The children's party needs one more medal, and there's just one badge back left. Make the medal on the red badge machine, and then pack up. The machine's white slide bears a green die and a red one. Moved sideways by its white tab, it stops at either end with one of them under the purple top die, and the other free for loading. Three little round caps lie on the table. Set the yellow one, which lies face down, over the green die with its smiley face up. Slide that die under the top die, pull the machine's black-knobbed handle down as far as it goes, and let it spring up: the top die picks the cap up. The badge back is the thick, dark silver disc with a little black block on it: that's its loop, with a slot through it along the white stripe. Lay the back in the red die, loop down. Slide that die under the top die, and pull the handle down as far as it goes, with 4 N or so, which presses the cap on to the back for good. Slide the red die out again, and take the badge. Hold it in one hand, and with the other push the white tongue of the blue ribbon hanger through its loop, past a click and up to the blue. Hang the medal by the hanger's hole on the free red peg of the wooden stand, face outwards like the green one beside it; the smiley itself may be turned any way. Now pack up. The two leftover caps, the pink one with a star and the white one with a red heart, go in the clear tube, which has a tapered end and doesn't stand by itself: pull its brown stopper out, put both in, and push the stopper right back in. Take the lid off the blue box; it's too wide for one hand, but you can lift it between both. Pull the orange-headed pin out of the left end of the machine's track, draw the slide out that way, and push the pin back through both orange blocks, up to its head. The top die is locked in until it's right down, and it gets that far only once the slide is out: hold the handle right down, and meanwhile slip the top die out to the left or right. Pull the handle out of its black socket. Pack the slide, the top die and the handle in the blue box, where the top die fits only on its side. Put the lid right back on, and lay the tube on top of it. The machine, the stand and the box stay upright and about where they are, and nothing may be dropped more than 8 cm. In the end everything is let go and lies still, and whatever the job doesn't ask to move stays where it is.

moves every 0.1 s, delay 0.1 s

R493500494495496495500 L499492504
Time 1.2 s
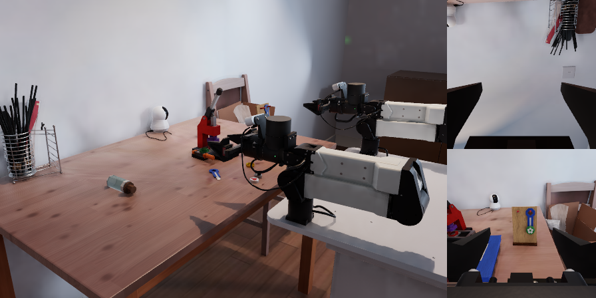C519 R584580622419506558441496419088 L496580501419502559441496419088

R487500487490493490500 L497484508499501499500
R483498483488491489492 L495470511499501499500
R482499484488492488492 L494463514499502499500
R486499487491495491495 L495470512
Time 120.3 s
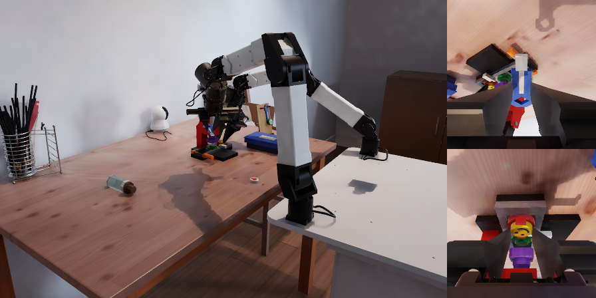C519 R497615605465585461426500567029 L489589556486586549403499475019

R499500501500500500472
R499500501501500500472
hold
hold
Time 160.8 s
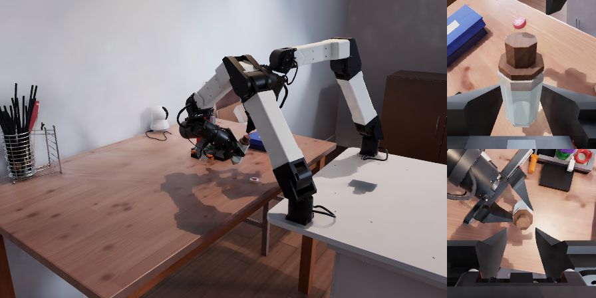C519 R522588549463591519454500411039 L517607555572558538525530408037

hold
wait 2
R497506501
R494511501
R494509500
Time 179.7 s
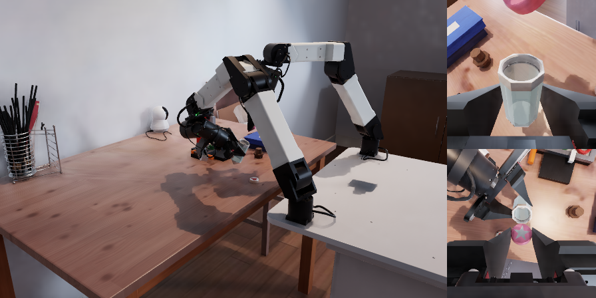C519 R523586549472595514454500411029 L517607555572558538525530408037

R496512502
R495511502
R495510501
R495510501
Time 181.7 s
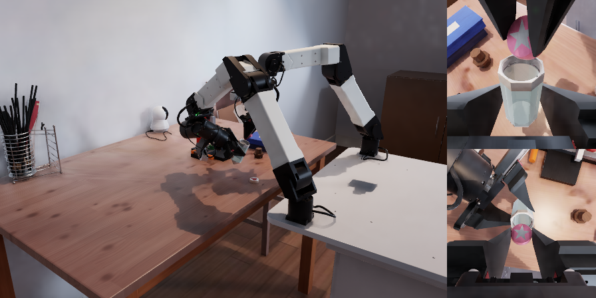C519 R520593550474595514455501411029 L517607555572558538525530408037

R496508501
R497507501
R497506501
R497506501
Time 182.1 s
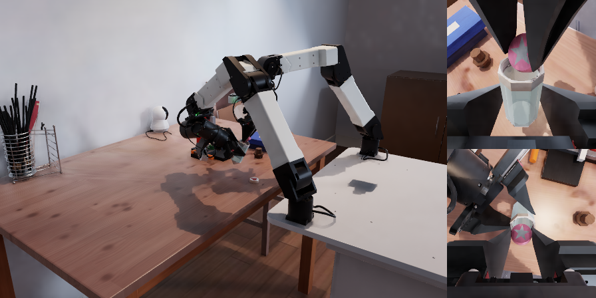C519 R519596551474595514455501411029 L517607555572558538525530408037

R497507501
R497507502
R497507501
R497508502
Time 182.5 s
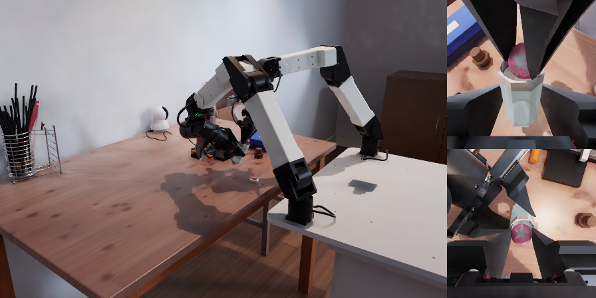C519 R518598551474595514455500411029 L517607554572558538525530408037

R497509503 L501498500
R500500500 L502497501
R500500500 L503496501
L503496501
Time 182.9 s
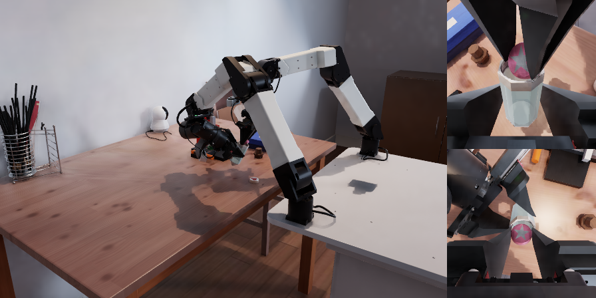C519 R518598551473596513455500411029 L517608554572558538525530408037

R499502500 L502498501
R499503500 L501498501
R498502501 L501498501
R497501501 L501498500
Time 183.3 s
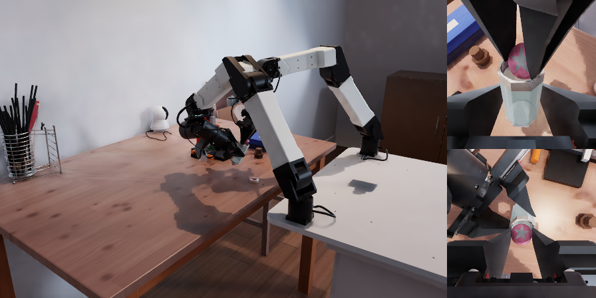C519 R518598551474596513455500411029 L517608554572558538525530408037

R497501502 L501498500
R496500502
R496501502500500501514
R497502502500500501511
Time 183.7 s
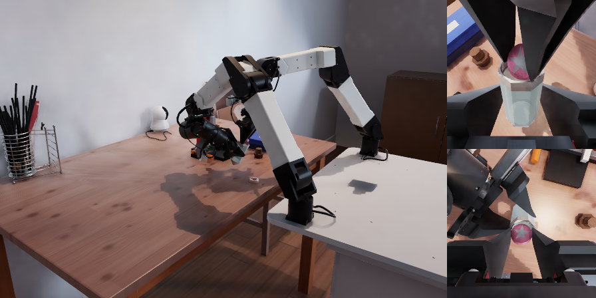C519 R518597551474596513455501411030 L517607554572558538525530408037

R497502502500500501508
R498502504
R498502504
R498502504
R501495502
R504489500
R509477498
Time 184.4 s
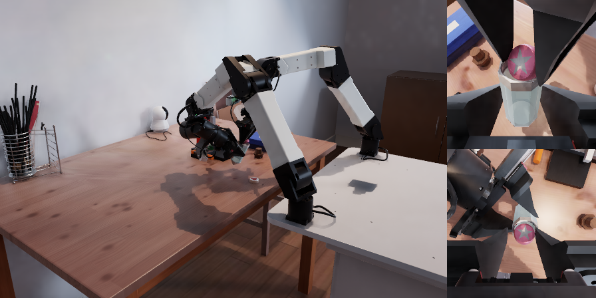C519 R517597550474596512456499410039 L517607555572558538525530408037

R514466495 L499502500
R513474494 L497506500499501503490
R509487495 L496507499499501503490
R505496498 L497506499499500503490
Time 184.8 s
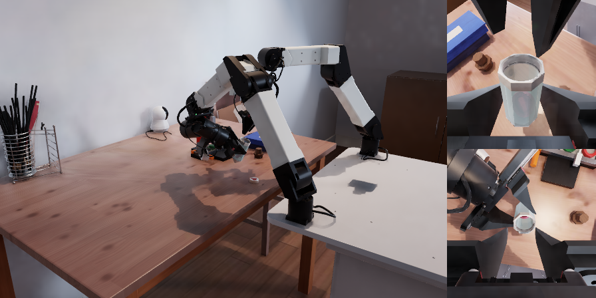C519 R520589550473595514456500410039 L518606555573556539526530408037

R504496498 L498505499
R503496497 L498503500
R503496497
R502497497
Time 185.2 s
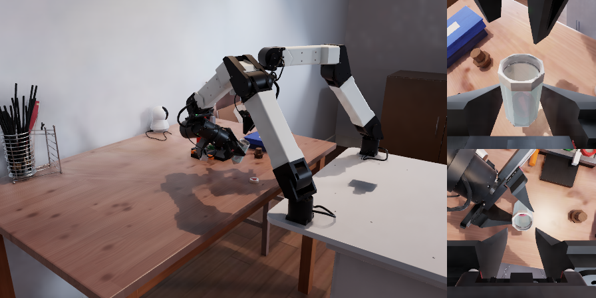C519 R520588550474595514455500411039 L517607555572558538525530408037

R502499498
R501499499
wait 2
R501503495502500503500 L497492498500498500490
R502507491504499506500 L493484495500495500490
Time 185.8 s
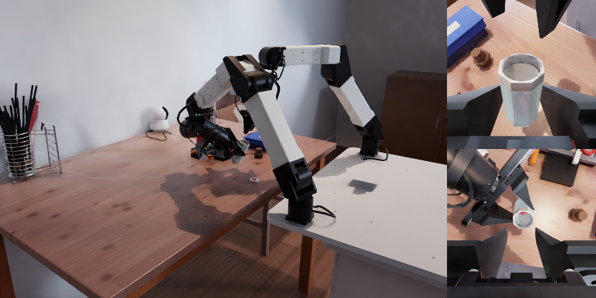C519 R521589549474595514455501411039 L517607555572558538525530408037

R501510484506498511523 L490472493500491500490
R499510482507498514523 L487465491500489499490
R497507484506499514512 L490470493500490499490
R497509483506499516500 L496483497500495498490
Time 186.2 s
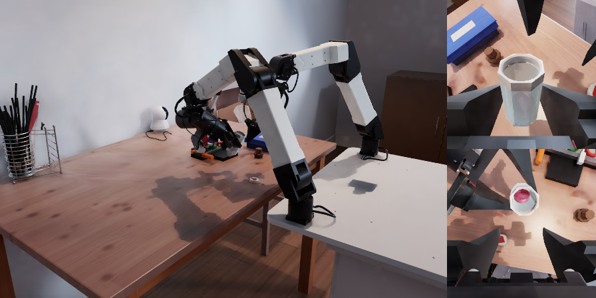C519 R523594543461590522459504409061 L512596551566559547536530412037

R498511481507500518500 L500493500
R499518476506499520500 L502497501
R498523475505500520500 L502497502
R496514485503501515500 L502497502
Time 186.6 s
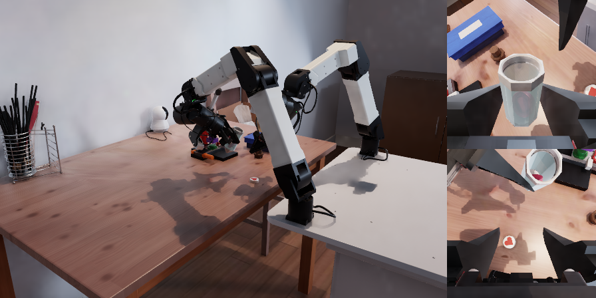C519 R525600536445579528460504408061 L511595551565559547538529412037

R495515489502501512500 L501498502
R496521492502501510500 L501498501
R498525491502500508500
R498519492501500507500
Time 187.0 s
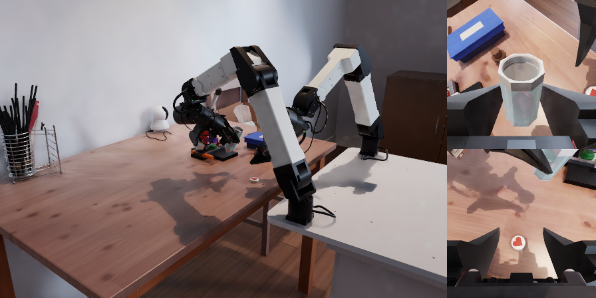C519 R525608532434569530460502408061 L512595551566558548538529412037

R497515496500501505500
R497513498500501503500
R498512500
R499511500
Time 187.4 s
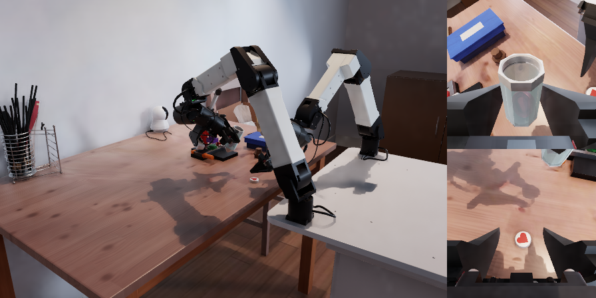C519 R525613530431566530460500408061 L512595551566558548538529412037

R499510500
R499510500
R499510500
R499510501
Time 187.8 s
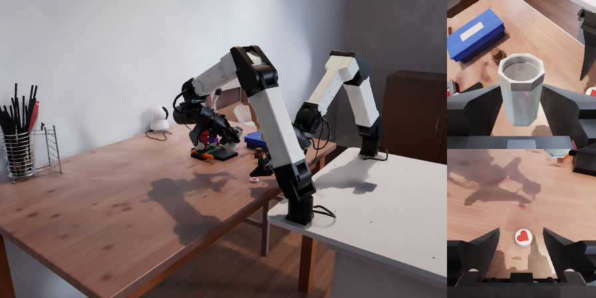C519 R525616530431566530460500408061 L512594551566558548538529412037

R499507501
R499503501
R499502501
R499502501
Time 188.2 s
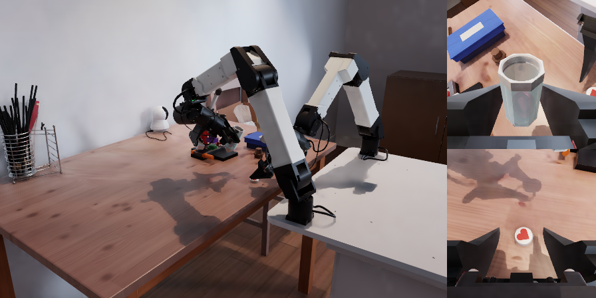C519 R525618530431566530460500408061 L512594551566558548538529412037

R499502501
R499502501
R499502501
hold
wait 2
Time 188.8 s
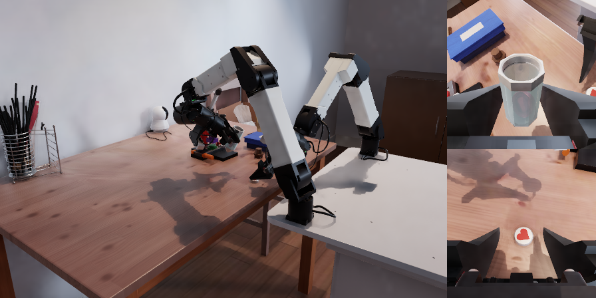C519 R525618530431566530460500409061 L512594551566558548538529412037

hold
R500503500
R500506501
R500508501
R499507501
R499506500
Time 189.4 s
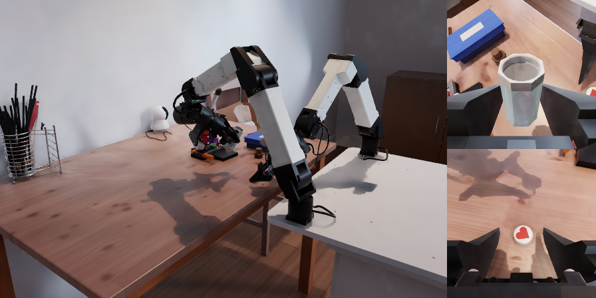C519 R525621530431566531459500409061 L512594551566558548538529412037

R500507500
R500507500
R500507500
R500507500
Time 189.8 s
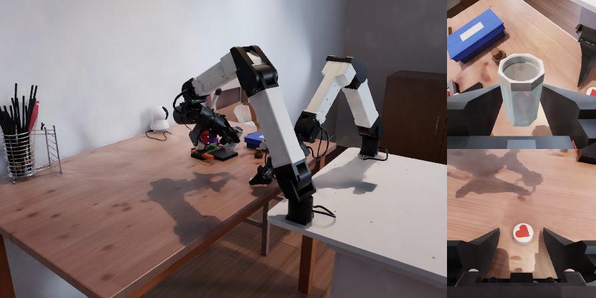C519 R524623530431565531459500409061 L512594551566558548538529412037

R500506500
R502506499
R500500500500500500500
hold
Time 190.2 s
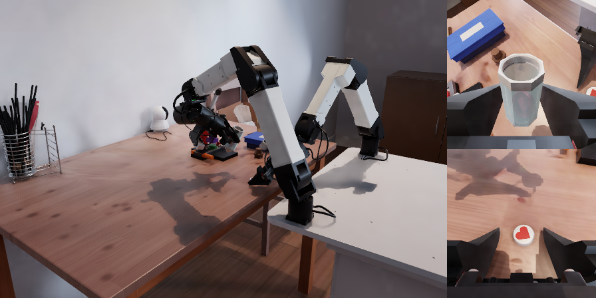C519 R524623530430564532459500409061 L512594551566558548538529412037

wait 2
R500500500500500498500
R500499500500499497500
R501500500499499497460
R501500499499499498460
R501500499499499499460
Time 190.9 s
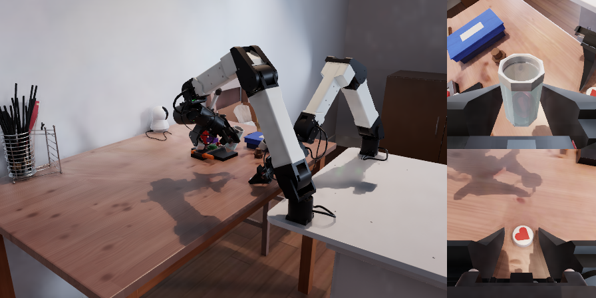C519 R524623531431565532459500409029 L512594551566558548538529412037

R501500499500499499471
R501500499500499499472
R501500499500499499472
hold
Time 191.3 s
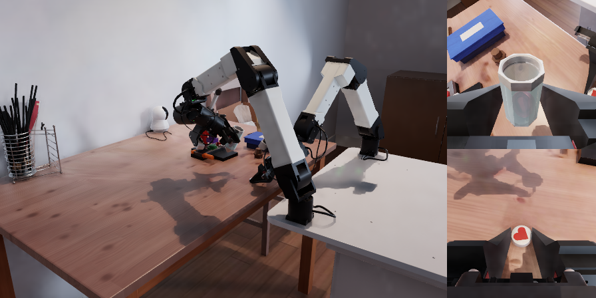C519 R524623531431565531459501409029 L512594551566558548538529412037

hold
hold
hold
R500491499
R500481500
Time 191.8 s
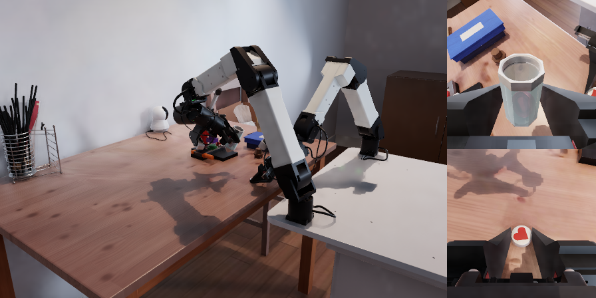C519 R524623530431566531460501408029 L512594551566558548538529412037

R499468503499501500490
R499461506499501500490
R499466508
R500469513500501497490
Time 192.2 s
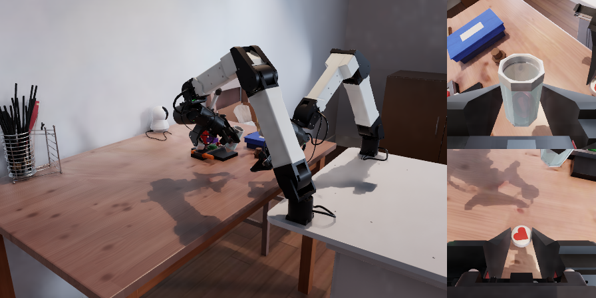C519 R524612531432567530460500408029 L512594551566558548538529412037

R500469518500501495490
R499466522499501495490
R499477515500500497490
R501479515499500494490
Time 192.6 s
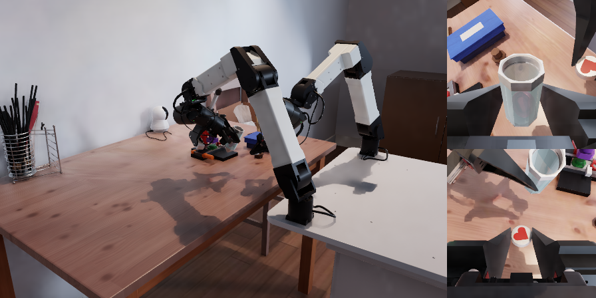C519 R524600537436571529459501409029 L512594551566558548538529412037

R502476519498500492490
R501469525497501491490
R501475523495502487490
R503485520494502483490
